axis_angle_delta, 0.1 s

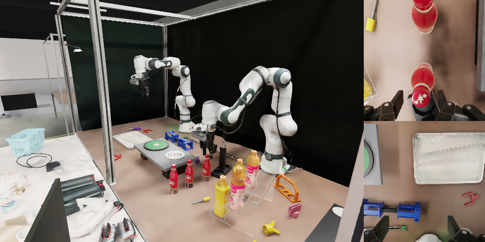R 502 -445 448, -15 -4 -99, 4 -100 3, 87. L 461 349 176, 0 0 -100, 0 -100 0, 57. Camera 1284 1222 755, -56 -78 -28, -82 58 0

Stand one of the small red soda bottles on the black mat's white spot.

left position: 0.5 -0.1 0.3; rotation: 0.82 -0.24 -0.53 0.4; gripper: 5.7
